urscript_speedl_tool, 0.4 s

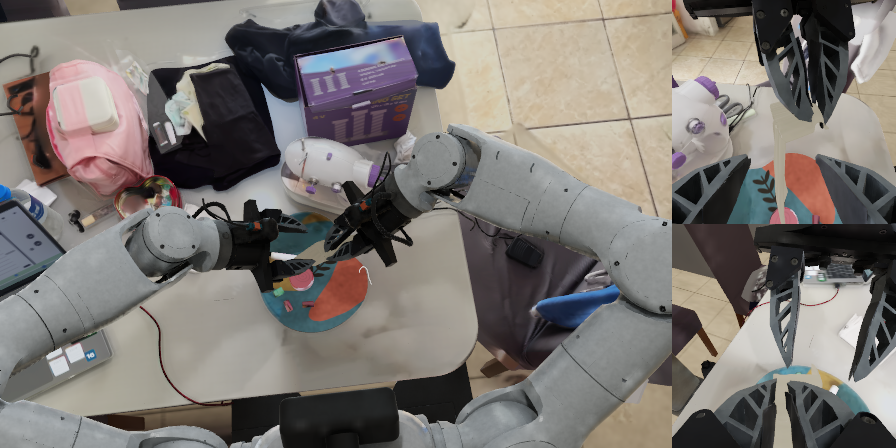R -20 986 289, -68 65 -34, -44 0 90, 8. L -69 996 302, 75 64 18, 22 1 -98, 50. Camera 1214, -2 95 32, 100 2 0

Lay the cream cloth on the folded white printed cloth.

speedl(in_tool([0.000, 0.000, 0.000, 0.00, 0.00, 0.00]), a=5) # right
rq_move(255) # right
speedl(in_tool([0.000, -0.001, 0.031, 0.00, 0.00, 0.00]), a=5) # left
rq_move(93) # left
